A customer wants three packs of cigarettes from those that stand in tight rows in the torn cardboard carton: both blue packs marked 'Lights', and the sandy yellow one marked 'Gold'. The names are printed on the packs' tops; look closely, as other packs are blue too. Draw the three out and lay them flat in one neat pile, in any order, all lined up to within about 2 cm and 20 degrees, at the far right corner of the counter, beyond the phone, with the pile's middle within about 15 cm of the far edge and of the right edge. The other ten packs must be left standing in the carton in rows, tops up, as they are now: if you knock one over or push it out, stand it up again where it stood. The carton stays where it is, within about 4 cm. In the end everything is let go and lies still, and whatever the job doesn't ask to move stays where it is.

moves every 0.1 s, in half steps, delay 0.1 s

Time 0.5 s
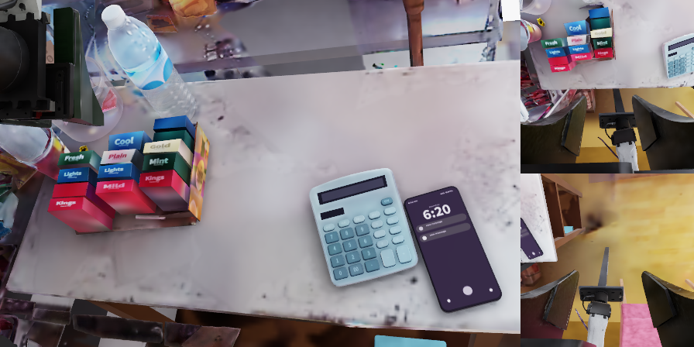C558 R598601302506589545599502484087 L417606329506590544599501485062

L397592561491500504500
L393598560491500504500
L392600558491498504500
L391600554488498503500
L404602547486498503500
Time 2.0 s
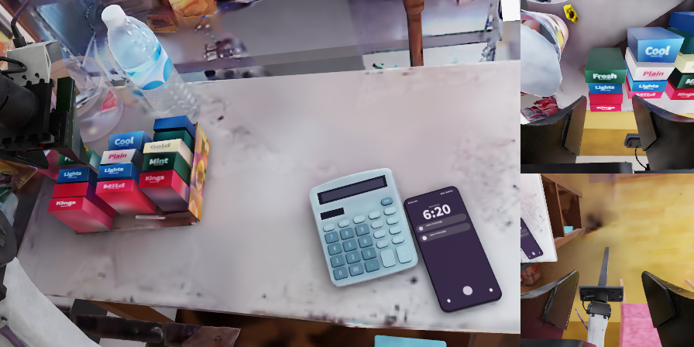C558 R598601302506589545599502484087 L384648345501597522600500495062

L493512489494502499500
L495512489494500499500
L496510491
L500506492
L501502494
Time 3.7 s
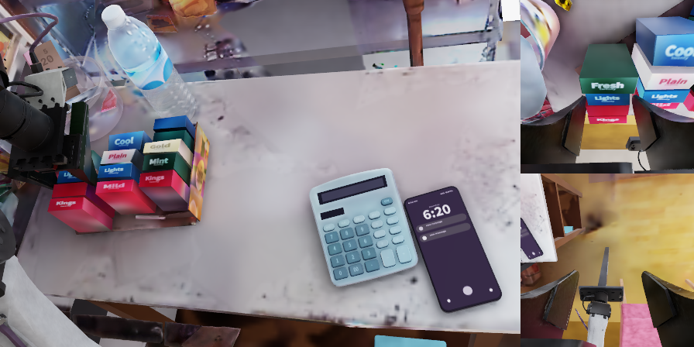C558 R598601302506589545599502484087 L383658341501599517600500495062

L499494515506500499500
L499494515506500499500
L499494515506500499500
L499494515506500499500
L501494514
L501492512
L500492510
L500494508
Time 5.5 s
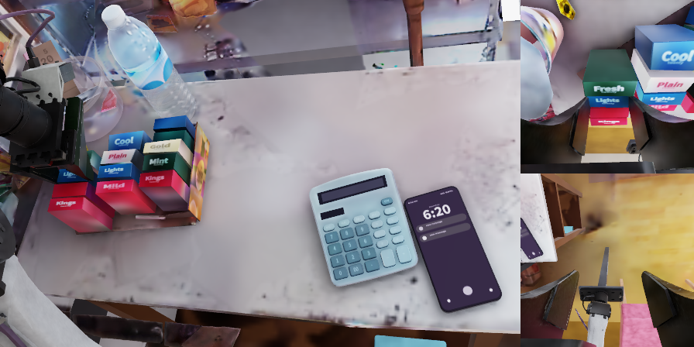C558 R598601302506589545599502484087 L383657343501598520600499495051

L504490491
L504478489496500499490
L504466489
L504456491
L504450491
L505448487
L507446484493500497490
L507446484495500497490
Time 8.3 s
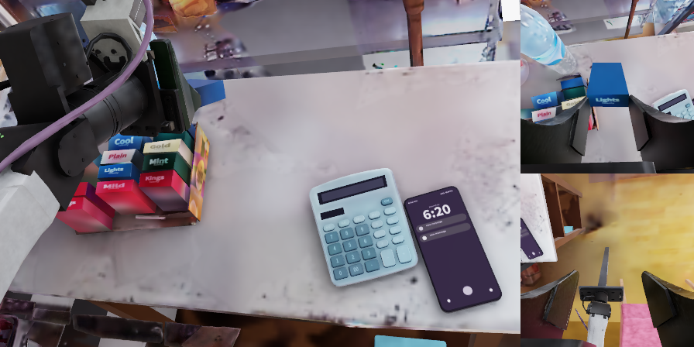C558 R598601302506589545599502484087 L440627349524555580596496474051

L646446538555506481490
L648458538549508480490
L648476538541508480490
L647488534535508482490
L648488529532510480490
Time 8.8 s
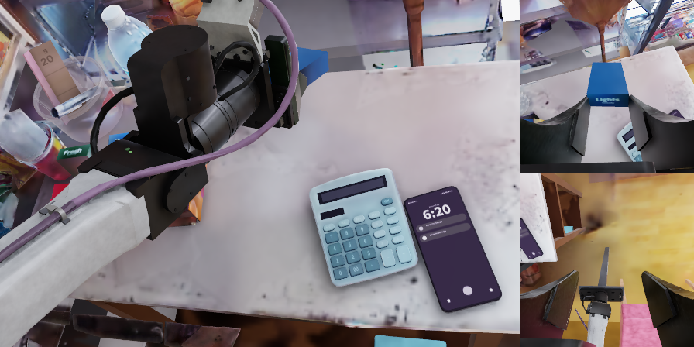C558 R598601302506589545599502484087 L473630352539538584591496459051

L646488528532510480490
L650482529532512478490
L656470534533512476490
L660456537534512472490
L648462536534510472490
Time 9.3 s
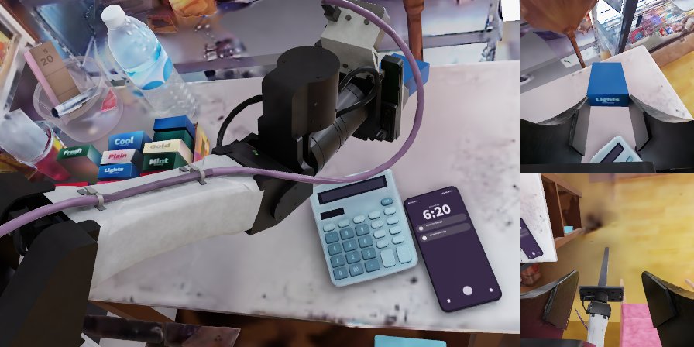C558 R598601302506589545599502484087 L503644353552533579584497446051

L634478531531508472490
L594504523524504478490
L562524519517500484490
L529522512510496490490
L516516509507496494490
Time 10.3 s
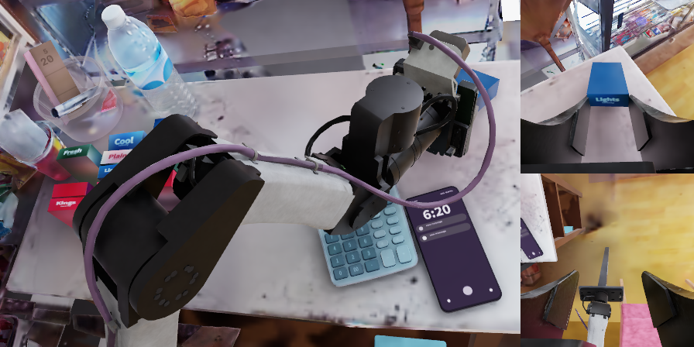C558 R598601302506589545599502484087 L522661355559529575579496439051

L514466509510496490490
L514470507510496491490
L512474507508496492490
L508482506505498495490
L501490506
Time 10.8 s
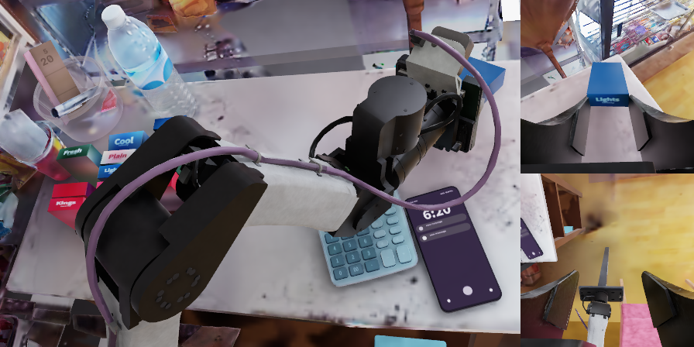C558 R598601302506589545599502484087 L524658356559524577580496440051

hold
hold
L498504500
L498502500
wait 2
L500510500500500498490
L502520501501500494490
L502534500501500494490
L500546498
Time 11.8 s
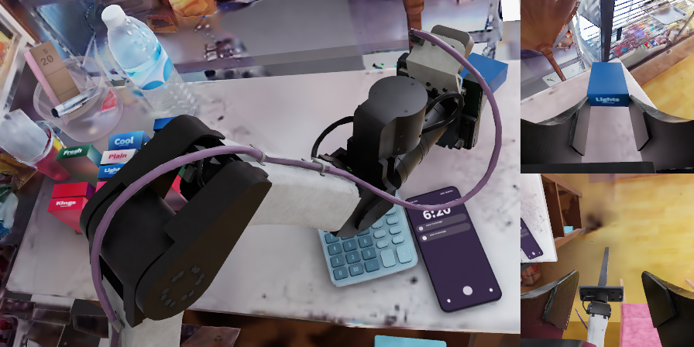C558 R598601302506589545599502484087 L524658356559522578580495440051

L497542497498502499490
L495536495498502500490
L495522495
L495514495
L495510495
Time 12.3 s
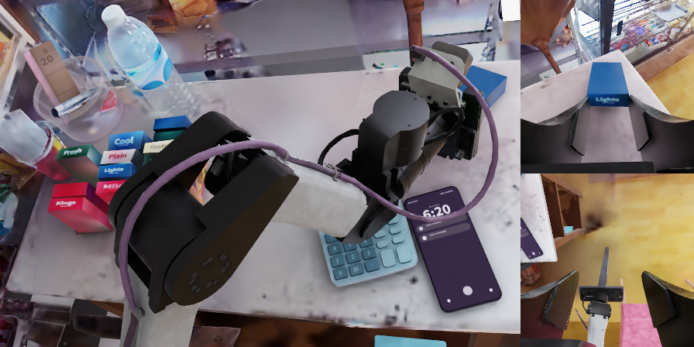C558 R598601302506589545599502484087 L525665356559522577580494441051

L494512493
L494512493
L492512494
L492514494
L492514494
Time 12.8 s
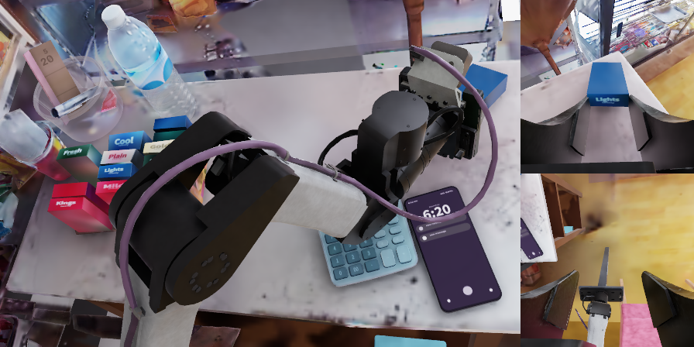C558 R598601302506589545599502484087 L525664356559521578580494440051

L495512497
L496508499
L498508499
L498508499
L498508499
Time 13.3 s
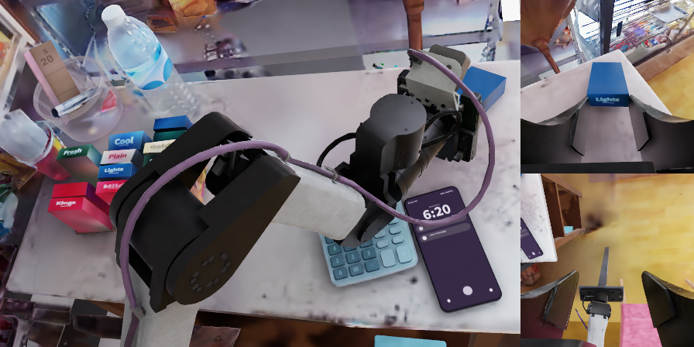C558 R598601302506589545599502484087 L524665356560521577580494440051

L498508499
L498508499
L498508499
L498508499
L498508499
L498508499
L497510495498498500508
L494512493500498500500
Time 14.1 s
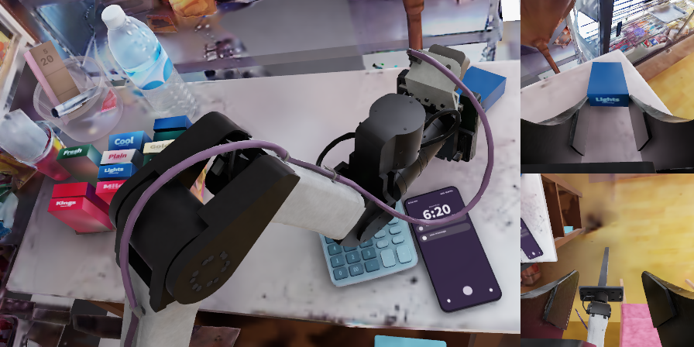C558 R598601302506589545599502484087 L524665356560521577580493440051

L494520491
L496520491500498498508
L498520492
L498516492500500500500
L503504495
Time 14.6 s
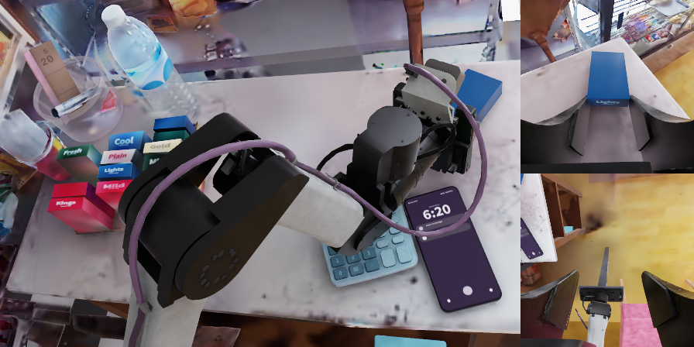C558 R598601302506589545599502484087 L522671354559524577580493440053

L505494497
L506490499
L506488501
L506488501
L506488501
L506488501
L506490501
L504490501
L503488503
L503490503
L503490503
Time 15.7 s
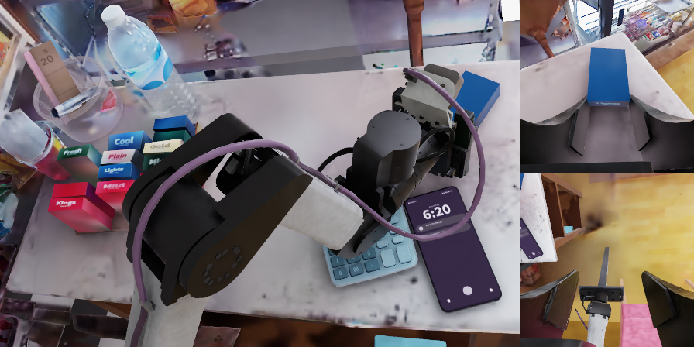C558 R598601302506589545599502484087 L522672354559525577580493440052

L502492501
L502494501
L502494501
L502496500
hold
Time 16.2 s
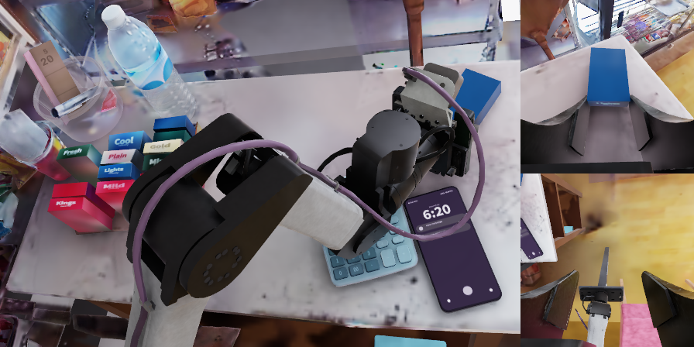C558 R598601302506589545599502484087 L522671354560524577580493440052

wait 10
L500498502502498500514
L500498502501498498510
L500498502500498498506
hold
hold
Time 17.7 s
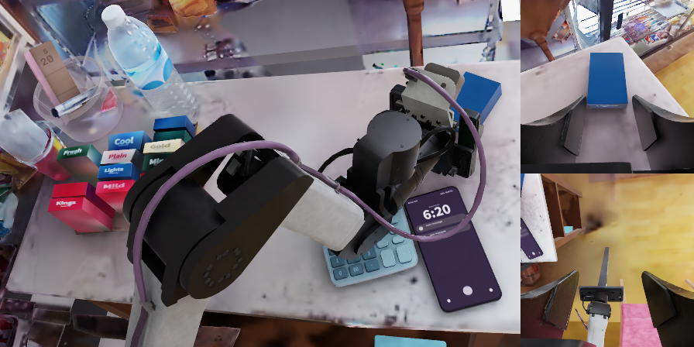C558 R598601302506589545599502484087 L523671354560523577580493440063

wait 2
L497492497499500502500
L495480495
L483462481486502511500
L474444469476502520500
L448414453462502531500
L424410438450500540500
L384436443446496541500
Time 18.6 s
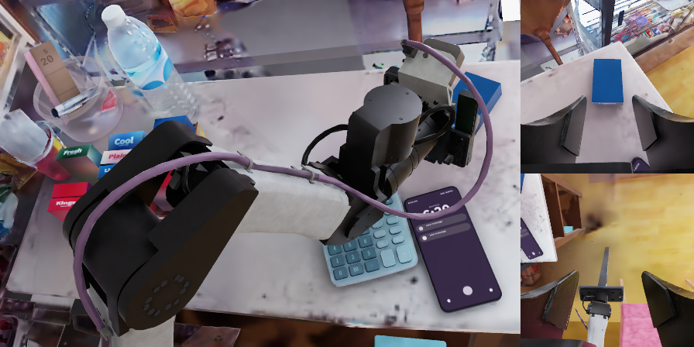C558 R598601302506589545599502484087 L519659351557532575581494441063

L356462453448490541500
L327490464451486538500
L320498468452484534500
L330484465457486526500
L336470464460486524500
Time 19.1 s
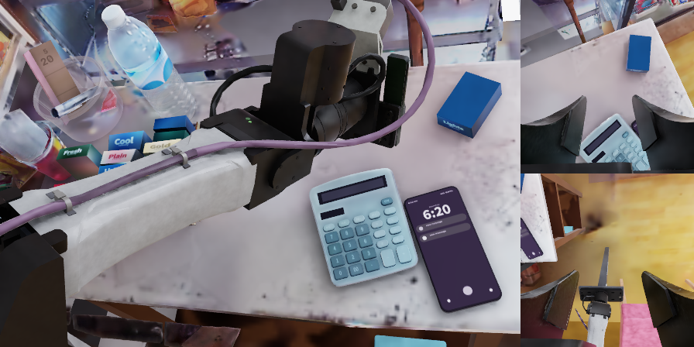C558 R598601302506589545599502484087 L493645348541557571588496452063

L340462465463488519500
L342460467465490518500
L342470463465492516500
L345480460465492516500
L346490456464494514500
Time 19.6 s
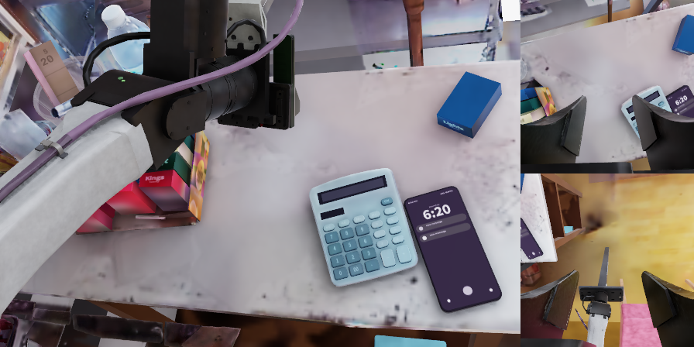C558 R598601302506589545599502484087 L462637349524571566595497468063

L348496453464494512500
L347502451465494510500
L351504450465494508500
L353512452464492506500
L356516455462492505500
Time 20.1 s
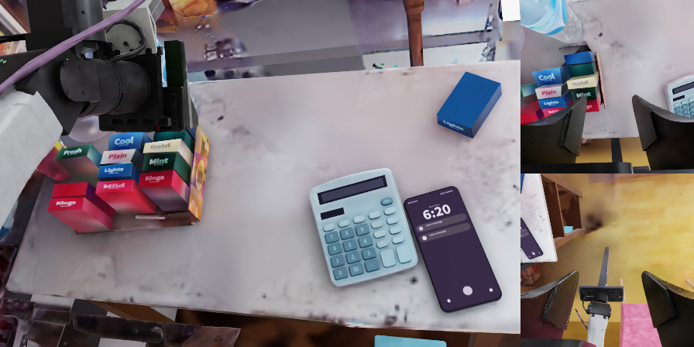C558 R598601302506589545599502484087 L428635347509582557599501484063

L366536461462492503500
L375548465461490501500
L415564468465494498500
L449574475468498495500
L485564473472504494500
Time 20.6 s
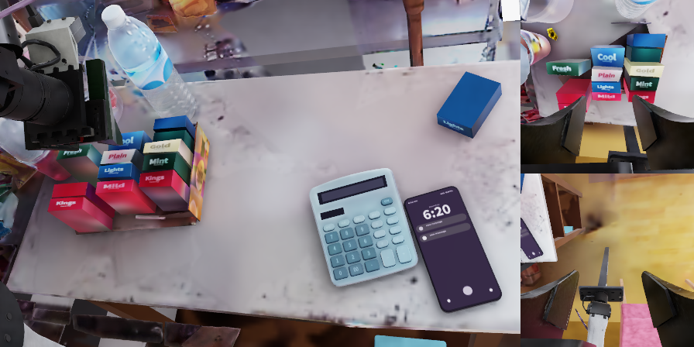C558 R598601302506589545599502484087 L401641346498590544600503498063

L500552473476504493500
L500532473482504494500
L500522473487504495500
L500516473487504495500
L500516473487504495500
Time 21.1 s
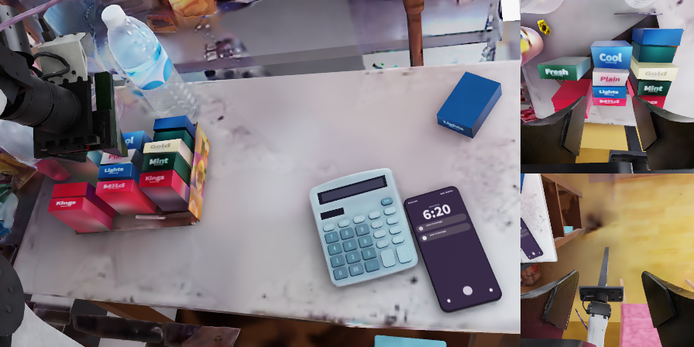C558 R598601302506589545599502484087 L400647345499593538600502497063

L502516473487504495500
L502516473488504494500
L502514475488502494500
L505512476490502494500
L508512482493502496500
L507508488495502495500
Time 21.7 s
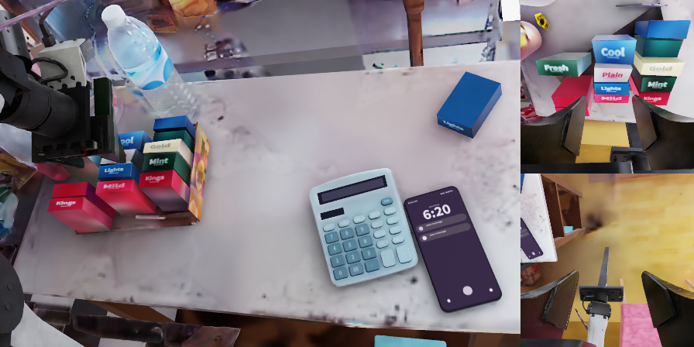C558 R598601302506589545599502484087 L399648343500594535600501496063

L506506492
L503502497
hold
hold
hold
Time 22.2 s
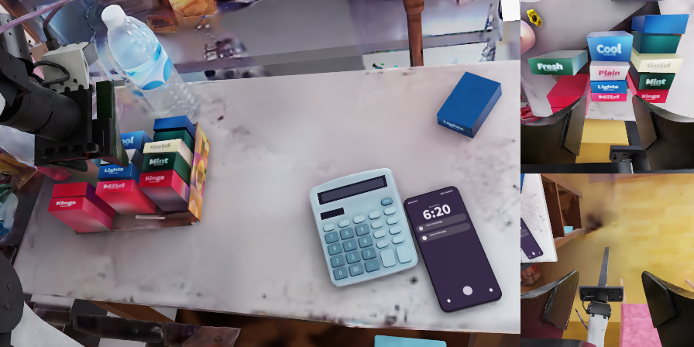C558 R598601302506589545599502484087 L400649342502594533600500496063

hold
L499510506500498502500
L498518511502496501500
L498526511
L499528515
L496524519507498503500
L497520521509498504500
L497518521509498504500
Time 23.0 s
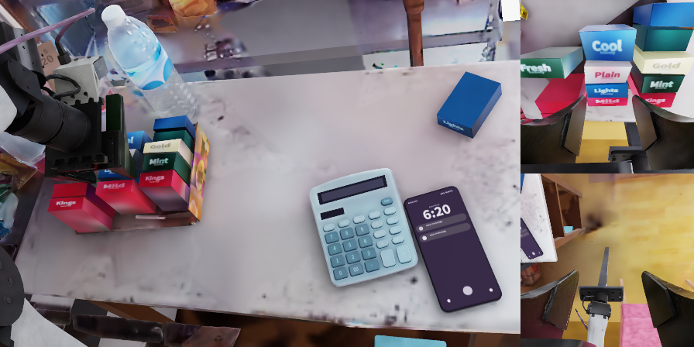C558 R598601302506589545599502484087 L401655340503595530600498496063

L496516519507498504500
L496508519507498503500
L496502519507498504500
L498498519507498504500
L498496517507498503500
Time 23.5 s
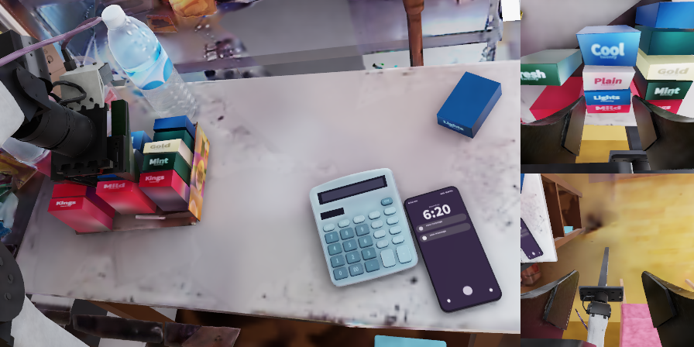C558 R598601302506589545599502484087 L401658340503595530600498496063

L498496517507498503500
L498496517507498504500
L497496515507498503500
L498496511505498503500
L497498507
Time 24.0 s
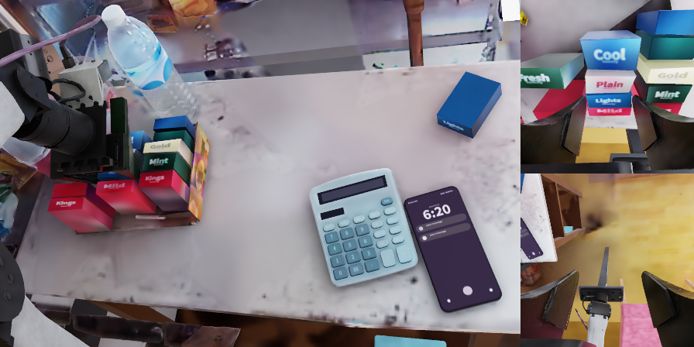C558 R598601302506589545599502484087 L400658342502595532600499496063

hold
hold
hold
hold
hold
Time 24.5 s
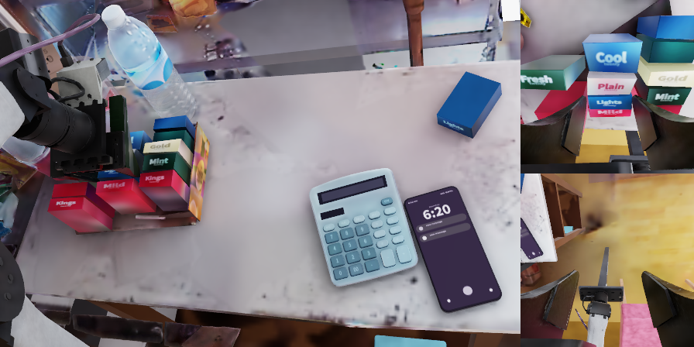C558 R598601302506589545599502484087 L400658343502594533600499497063

hold
hold
L502500500500500500460
L502500500500500500460
L502500500500500500460
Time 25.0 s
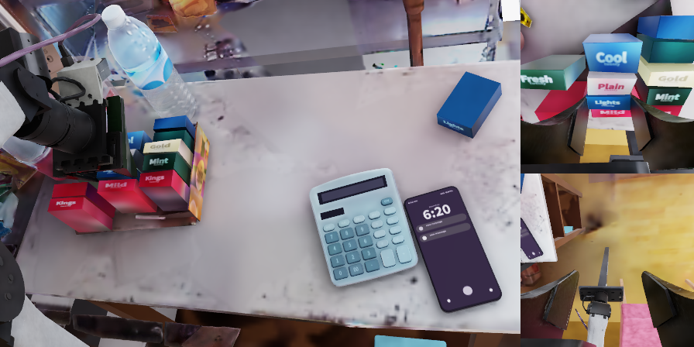C558 R598601302506589545599502484087 L400658343501594533600500497054

L502500500500500500460
L500500500500500500460
L501492494498500499490
L504486489495502497490
L504474489
L502462489
L500452492
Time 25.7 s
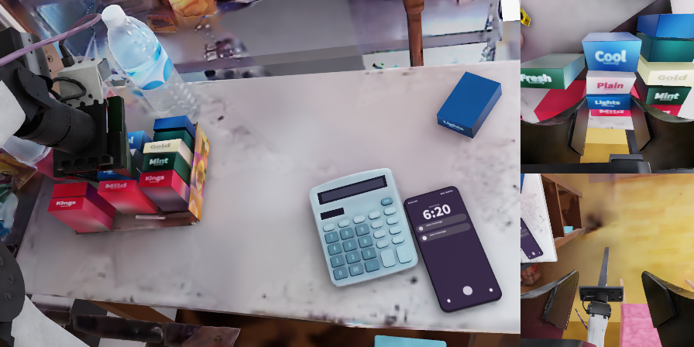C558 R598601302506589545599502484087 L400657342501595532600500497054

L501446494
L501444494
L503440493
L501436496503500497490
L501436496506502499490
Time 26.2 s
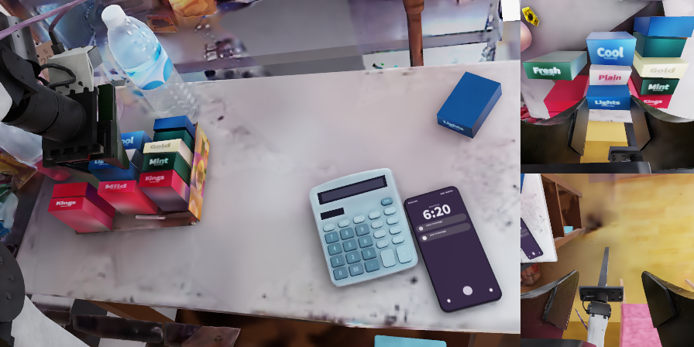C558 R598601302506589545599502484087 L400651343501595531600499497054

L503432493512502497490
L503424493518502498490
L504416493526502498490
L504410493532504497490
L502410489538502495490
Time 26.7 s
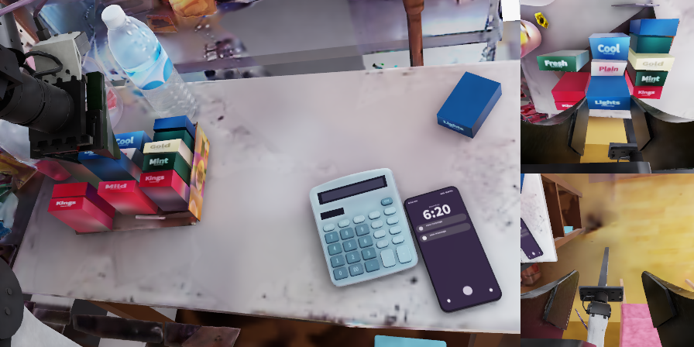C558 R598601302506589545599502484087 L400643343501593537600500497053

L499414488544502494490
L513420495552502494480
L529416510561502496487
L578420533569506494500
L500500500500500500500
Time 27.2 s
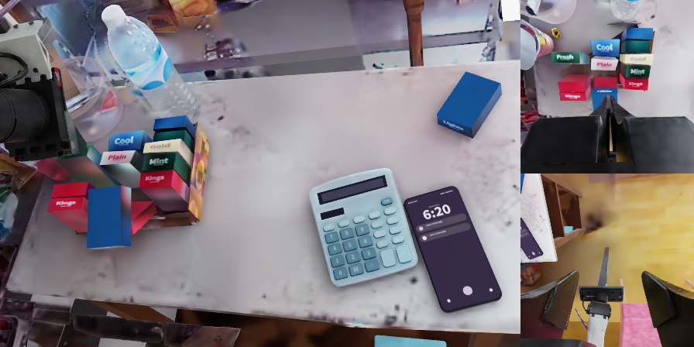C558 R598601302506589545599502484087 L403631340501581558600500498000

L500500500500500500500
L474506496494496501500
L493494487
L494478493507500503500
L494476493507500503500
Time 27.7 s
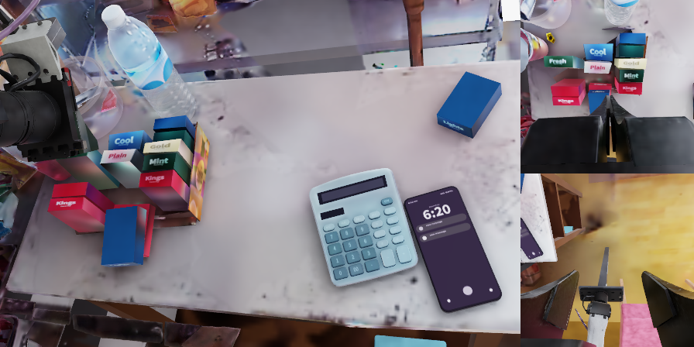C558 R598601302506589545599502484087 L405633341503581559600498498000

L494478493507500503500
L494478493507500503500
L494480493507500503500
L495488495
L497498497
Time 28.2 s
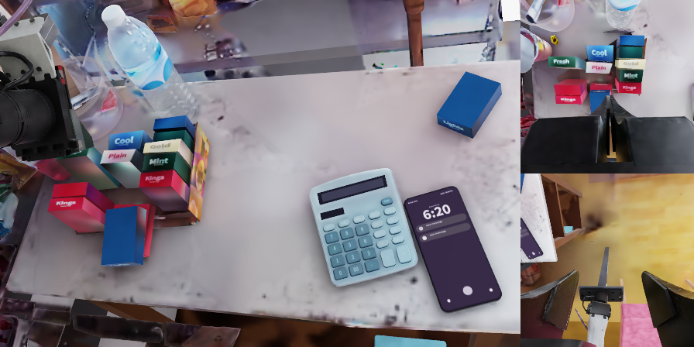C558 R598601302506589545599502484087 L405630340501579562600499498000

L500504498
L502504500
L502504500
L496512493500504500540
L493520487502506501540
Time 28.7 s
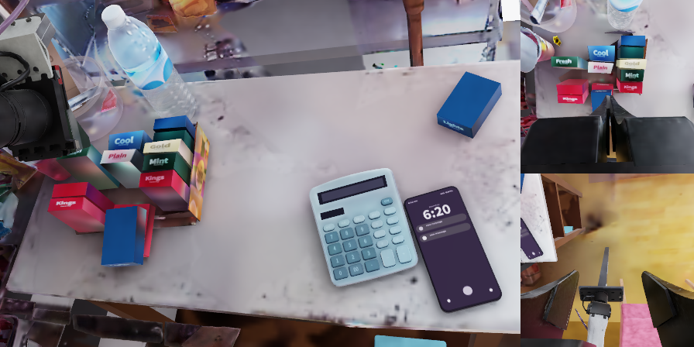C558 R598601302506589545599502484087 L404630340501579562600500498005

L486542468505506503540
L483548461511506504531
L480558457513506505526
L477560464514506507512
L479562472513504505500
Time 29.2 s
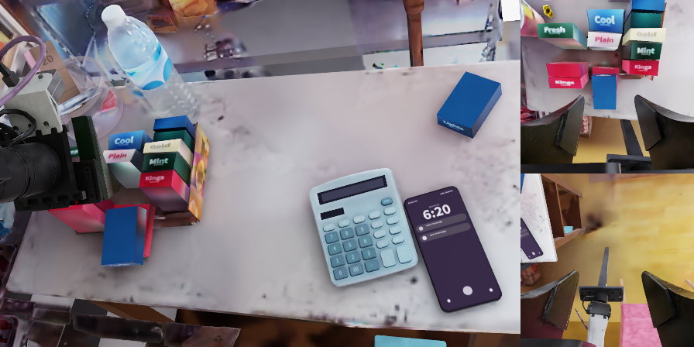C558 R598601302506589545599502484087 L401643328501581559600500498069

L481564478511504504500
L487548487509502502500
L492534492506502501500
L496510507509502502500
L497496513511502502500
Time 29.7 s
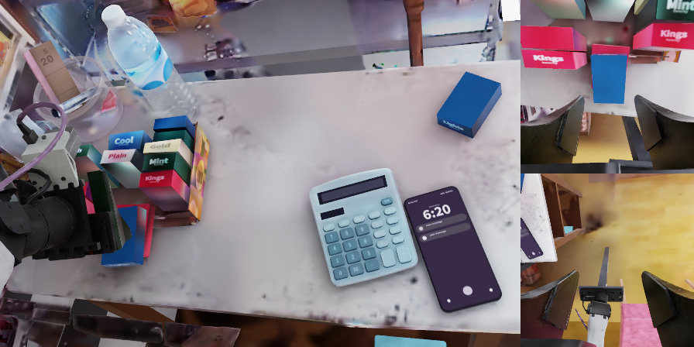C558 R598601302506589545599502484087 L399657318501583556600500499069

L498488519511502502500
L500488516509502502500
L499492515508502500500
L499492515508502500500
L501492512506502501500
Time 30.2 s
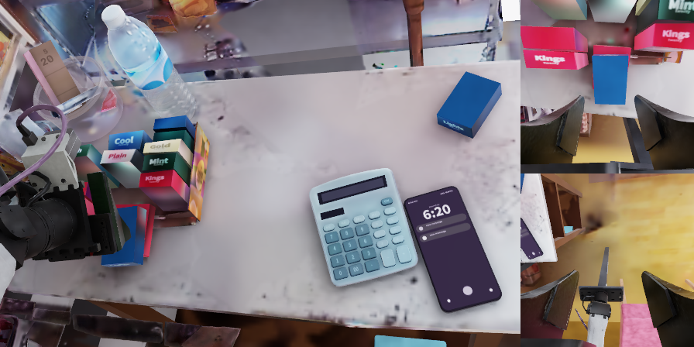C558 R598601302506589545599502484087 L398657319500581558600500499069

L500494508
L501498504
hold
hold
hold
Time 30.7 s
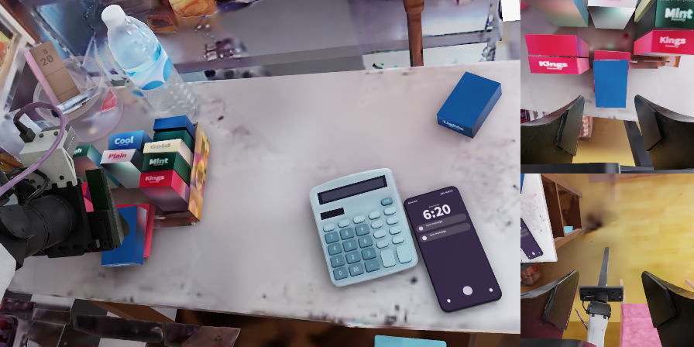C558 R598601302506589545599502484087 L398656320500580560600501499069

hold
L501512506
L503524512
L505538511498502499500
L506550509495502497500
L506552507495502497500
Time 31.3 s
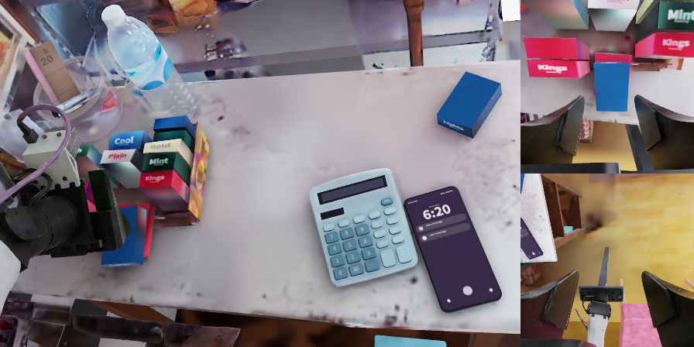C558 R598601302506589545599502484087 L398658321500579561600501498069

L503548505
L505542503498500499500
L506540501495500497500
L506530501
L504520501
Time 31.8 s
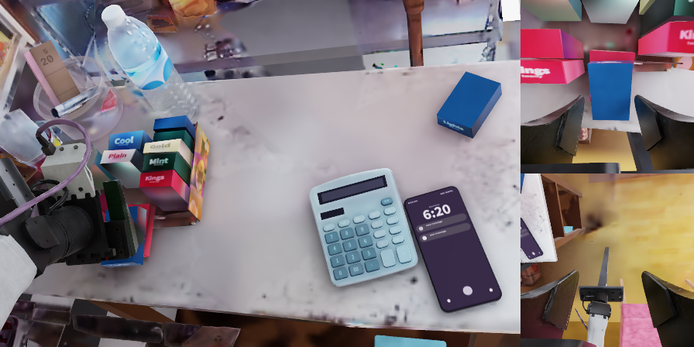C558 R598601302506589545599502484087 L399666321501581559600500498069

L504514501
L504512499
L506514499
L505514497495500497500
L505512497
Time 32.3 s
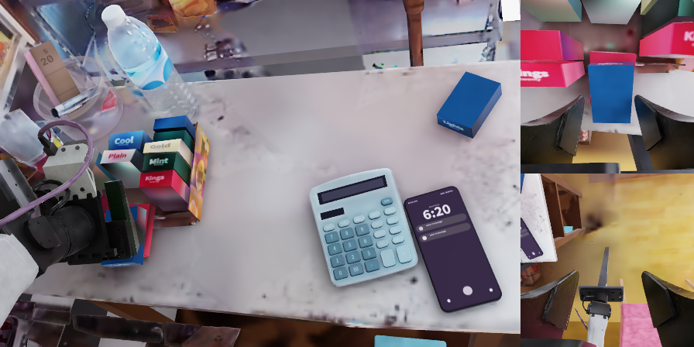C558 R598601302506589545599502484087 L399667322501581559600500497069

L503508497
L502504500
hold
hold
hold
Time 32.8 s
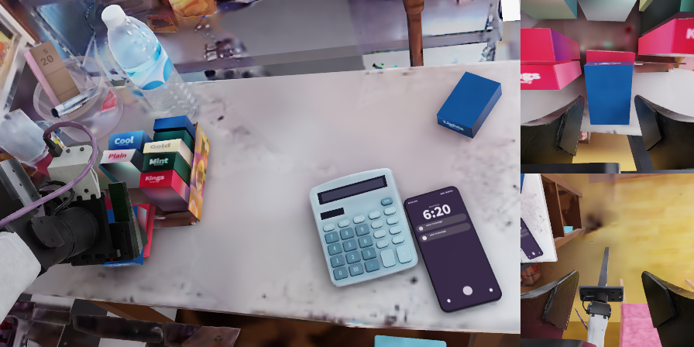C558 R598601302506589545599502484087 L399668321502581558600499497069

hold
L500500500500498500460
L500500500500500500460
L500500498500500500460
L498500499500500500460
L498500499500500500460
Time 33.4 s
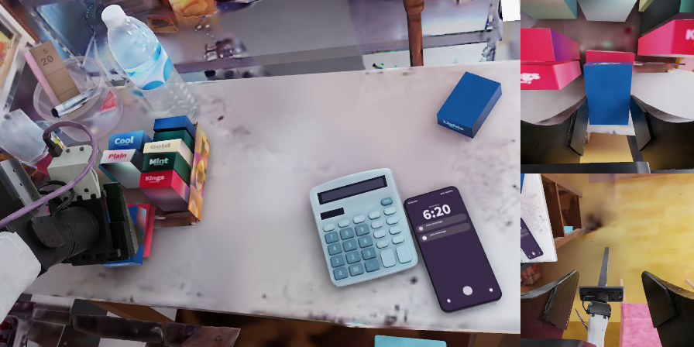C558 R598601302506589545599502484087 L399668321502581558600499497054

hold
L505494487493500497490
L513486475487500495490
L519462465484498491490
L520434461482498492490
L516398474489494496490
L513376487494492499490
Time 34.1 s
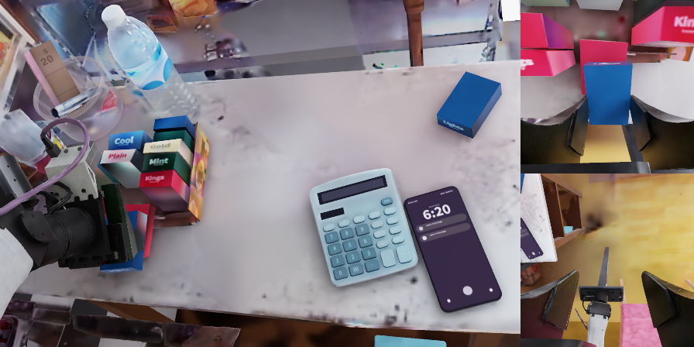C558 R598601302506589545599502484087 L401664318505584553600496498054

L541384507499492502490
L569400521501494504490
L608436532499502502490
L622458540501506504490
L631472542499508502490
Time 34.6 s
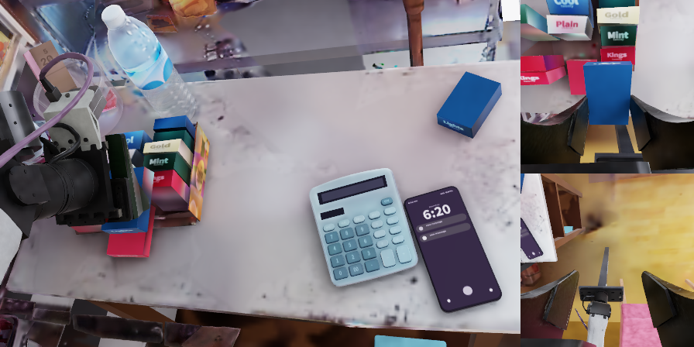C558 R598601302506589545599502484087 L415646325507583556600498491054

L632482546497508503490
L631484550499510502490
L631480554501512504490
L633480553503512503490
L636478557502514501490
